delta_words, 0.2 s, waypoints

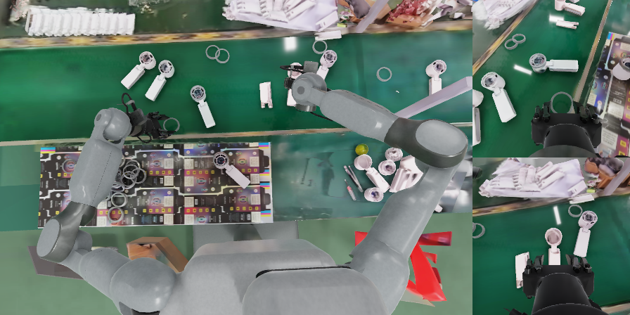R 223 1139 426, 5 91 41, 99 0 -11, 59. L -252 1179 273, 45 87 22, 44 1 -90, 57. Camera 1237, 0 99 13, 100 0 0

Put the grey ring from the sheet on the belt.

R right 0 tipaway 0 open 1 L left 1 down 1 away 13 tipaway 0 close 7
